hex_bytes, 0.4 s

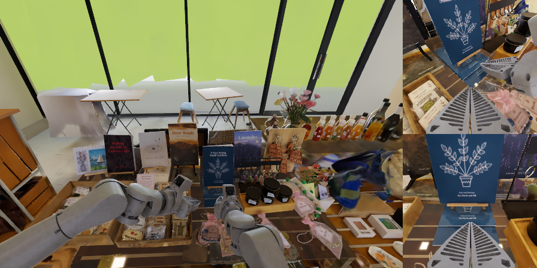R 96 643 508, -3 61 79, 100 0 4, 0. L -18 600 455, 47 71 53, 75 0 -66, 0. Base. Camera 674, 0 50 87, 100 0 0

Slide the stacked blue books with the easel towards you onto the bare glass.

7EA8718807F97FC7FBFFF800800800800800800FFF800800800
